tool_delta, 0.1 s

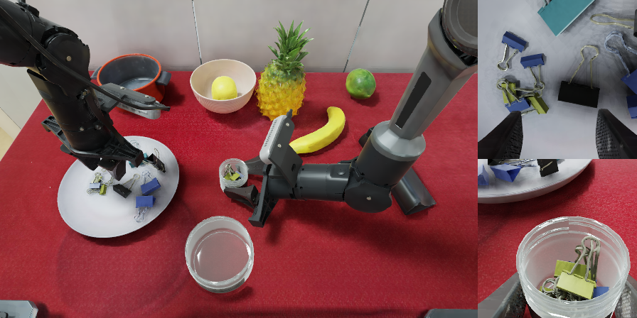R -9 433 268, -84 44 31, 35 1 94, 51. L -231 384 264, -10 100 0, 93 9 -37, 44. Camera 458, -1 81 59, 100 1 0

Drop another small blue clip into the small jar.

R500500500500500500496 L509491494498501489500
